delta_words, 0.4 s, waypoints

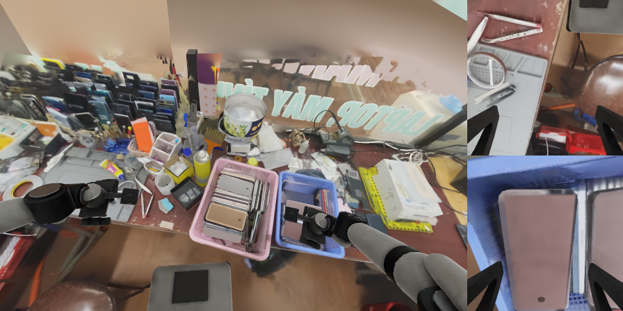R 314 700 158, -8 100 5, 33 -2 94, 78. L -344 632 199, -3 100 3, 10 3 -99, 89. Camera 814, 7 83 55, 100 -8 0

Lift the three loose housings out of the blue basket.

R right 2 down 3 near 3 tipnear 1 close 1
